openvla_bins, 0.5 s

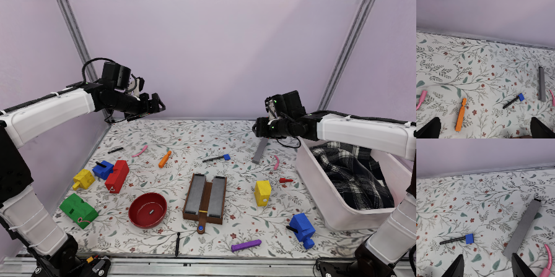R 197 -35 743, -27 -1 96, 96 8 27, 52. L -206 -103 728, 40 5 91, 90 -20 -39, 95. Camera 649, -1 -77 -64

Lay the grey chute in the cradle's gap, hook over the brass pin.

136 164 163 106 192 152 137 128 128 128 128 128 128 255
